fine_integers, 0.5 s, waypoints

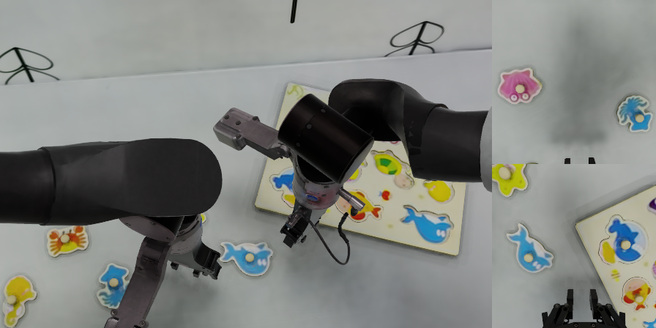R 402 -60 56, 1 0 -100, 76 -65 1, 21. L 349 101 55, 0 1 -100, 34 94 1, 24. Camera 115 21 847, 44 0 -90, 0 -100 0
40184,-6005,5563,28476,13118,57,2065,34851,10075,5484,-5373,-30950,-216,2385

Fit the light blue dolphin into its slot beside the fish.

37220,-477,5437,28421,13435,25,2090,31933,15760,5706,-5288,-30953,-94,2376
